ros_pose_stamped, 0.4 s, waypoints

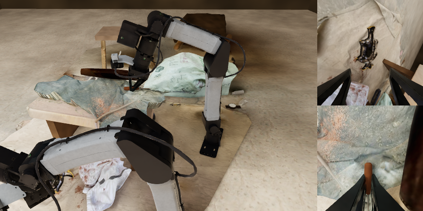R 298 -84 300, 33 18 -93, 46 -89 -1, 13. L 435 296 148, 60 -28 -75, 68 -31 66, 71. Camera -65 539 704, 32 -76 -56, -92 -38 -1
right_pose: {position: {x: 0.2977, y: -0.0838, z: 0.2999}, orientation: {x: -0.954, y: -0.232, z: -0.184, w: 0.048}}
right_gripper: {position: 0.0129}
left_pose: {position: {x: 0.4348, y: 0.2961, z: 0.1476}, orientation: {x: 0.788, y: 0.502, z: 0.190, w: 0.301}}
left_gripper: {position: 0.0711}

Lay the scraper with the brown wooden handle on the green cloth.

right_pose: {position: {x: 0.2994, y: -0.0806, z: 0.3036}, orientation: {x: -0.951, y: -0.233, z: -0.194, w: 0.054}}
right_gripper: {position: 0.0000}
left_pose: {position: {x: 0.4348, y: 0.2961, z: 0.1477}, orientation: {x: 0.788, y: 0.502, z: 0.190, w: 0.301}}
left_gripper: {position: 0.0717}
